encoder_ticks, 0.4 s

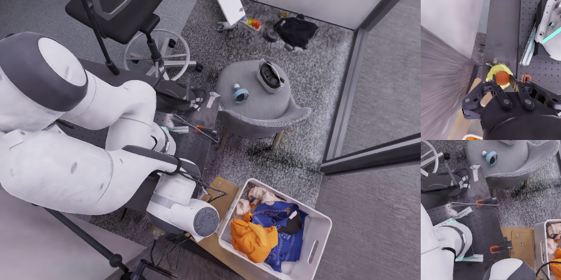R joints 8 -17 -58 -168 -47 136 -13, 151 -197 200, -35 -2 -93, -10 99 2, 41. Camera 266 -134 1094, -7 24 -97, 96 26 0
2136,1857,1393,132,1515,3592,1904,41

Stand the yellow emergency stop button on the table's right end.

2127,1737,1441,160,1517,3450,1905,0
